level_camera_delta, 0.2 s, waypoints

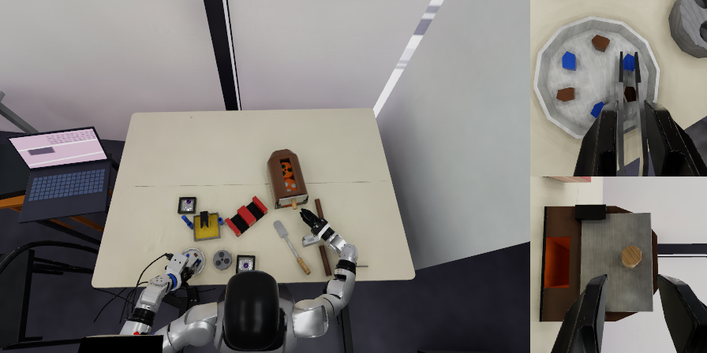R 135 971 317, -72 1 70, 0 -100 1, 37. L -275 1031 121, 34 84 42, 89 -15 -43, 18. Camera 1069, 0 90 43, 100 0 0

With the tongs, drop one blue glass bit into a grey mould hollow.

R500500500500500500499 L500485499500501500491
